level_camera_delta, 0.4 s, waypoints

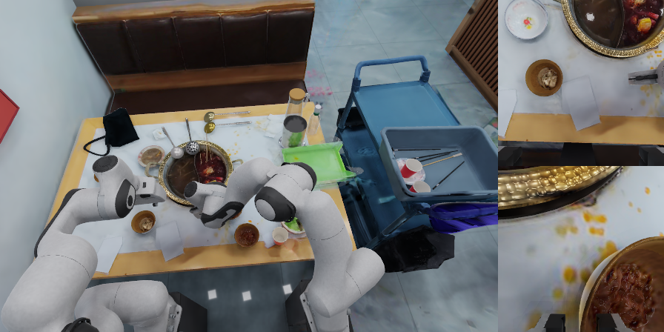R -167 1207 519, 31 95 7, 93 -32 21, 20. L -414 902 418, 2 100 0, 99 -2 11, 78. Camera 1258, -2 84 54, 100 2 0

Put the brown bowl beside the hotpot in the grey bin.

R500490501499500500480
